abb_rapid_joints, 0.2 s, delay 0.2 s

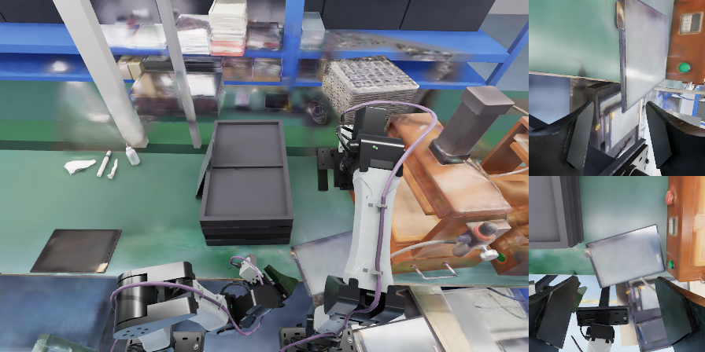R joints -12 86 115 -85 -5 -10, 292 -267 335, 56 -4 -83, -4 -100 2, 87. L joints -76 98 22 43 -33 -88, 149 -138 36, 70 -56 -45, 9 -55 83, 60. Camera -126 -49 865, 66 -3 -75, -4 -100 1
T_ROB_R: MoveAbsJ [-12.3,86.4,115.1,-84.8,-4.7,-9.6], vmax, fine, tool0;
T_ROB_R: g_MoveTo 87.0;
T_ROB_L: MoveAbsJ [-76.2,97.7,22.2,43.1,-32.8,-87.5], vmax, fine, tool0;
T_ROB_L: g_MoveTo 59.9;

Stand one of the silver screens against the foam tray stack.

T_ROB_L: MoveAbsJ [-76.2,103.9,24.0,48.4,-30.2,-89.6], vmax, fine, tool0;
T_ROB_L: g_MoveTo 60.4;
